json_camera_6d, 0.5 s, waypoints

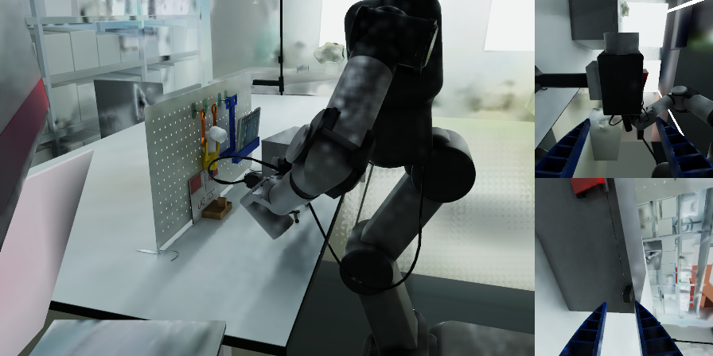R 271 -153 1692, -82 8 57, -15 -99 -8, 30. L 87 -17 1277, 32 -33 89, -4 -94 -34, 73. Camera 575, 0 -94 -34
{"right": {"position": [0.271, -0.153, 1.692], "rotation": [-0.553, 0.149, -0.820, -0.149, -0.986, -0.079], "gripper": 0.030}, "left": {"position": [0.087, -0.017, 1.277], "rotation": [-0.946, -0.078, 0.315, -0.036, -0.939, -0.341], "gripper": 0.073}}

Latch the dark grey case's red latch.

{"right": {"position": [0.273, -0.122, 1.629], "rotation": [-0.518, -0.523, -0.677, 0.219, -0.846, 0.486], "gripper": 0.030}, "left": {"position": [0.087, -0.017, 1.277], "rotation": [-0.946, -0.077, 0.316, -0.037, -0.939, -0.341], "gripper": 0.073}}
